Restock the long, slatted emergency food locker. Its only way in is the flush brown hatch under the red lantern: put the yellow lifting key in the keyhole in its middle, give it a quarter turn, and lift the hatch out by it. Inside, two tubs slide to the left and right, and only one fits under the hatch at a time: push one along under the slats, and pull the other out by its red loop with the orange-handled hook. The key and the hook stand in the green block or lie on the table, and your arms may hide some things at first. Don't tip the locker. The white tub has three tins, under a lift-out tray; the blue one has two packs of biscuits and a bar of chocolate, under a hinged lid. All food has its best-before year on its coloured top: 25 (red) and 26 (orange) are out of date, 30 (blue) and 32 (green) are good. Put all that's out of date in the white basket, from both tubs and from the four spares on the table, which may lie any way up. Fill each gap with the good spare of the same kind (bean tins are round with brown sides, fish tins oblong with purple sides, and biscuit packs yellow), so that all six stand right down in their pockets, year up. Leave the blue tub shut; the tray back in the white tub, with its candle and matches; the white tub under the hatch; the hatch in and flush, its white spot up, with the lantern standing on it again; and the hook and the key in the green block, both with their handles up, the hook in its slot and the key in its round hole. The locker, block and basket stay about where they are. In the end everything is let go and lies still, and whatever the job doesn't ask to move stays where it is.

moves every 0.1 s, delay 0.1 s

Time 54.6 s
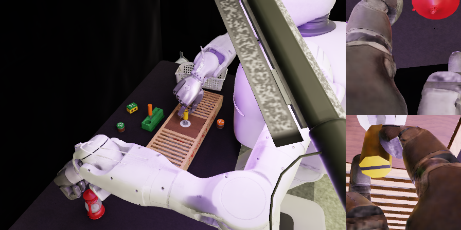C541 R516669449488598513585503553018e585606524 L439662358503600504400503499059e534607312

R500500500500489500490
R500500500500489500490e494482501
R500500500500487500490e492479501
R500499500500486500490
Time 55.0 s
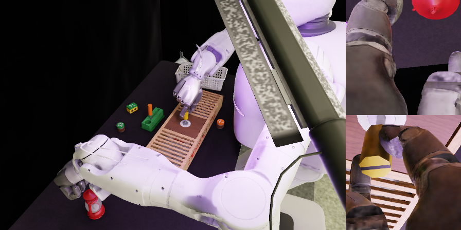C541 R516669449486599510574503567018e583601524 L439662358503600504400503499059e534607312

R500500500500487500490
R499500500500488500490
R499500500500489501490e492483498
R500500500500489501490e490480497
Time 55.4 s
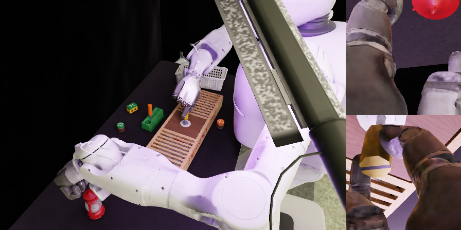C541 R516669449484598508561503579018e581597524 L439662358503600504400503499059e534607312

R500500500500488500490
R500500500500486500490
R499500500500486500490
R499500500500488500490e487480492
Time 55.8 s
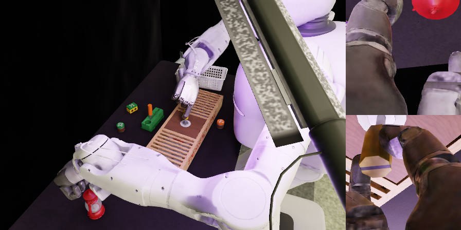C541 R515669449484599504545503589018e577591522 L439662358503600504400503499059e534607312

R500500499500486500490e485476490
R500500500501484500490
R500495500500491500490
R500489500
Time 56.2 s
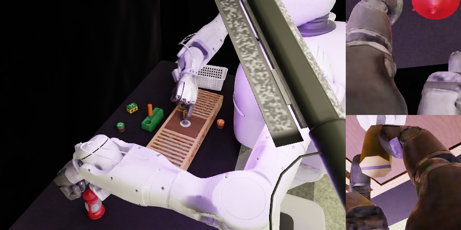C541 R515669449483599502528503596018e573584519 L439662358503600504400503499059e534607312

R500481500e497472496
R500476499e497465494
R498485499
R500496500
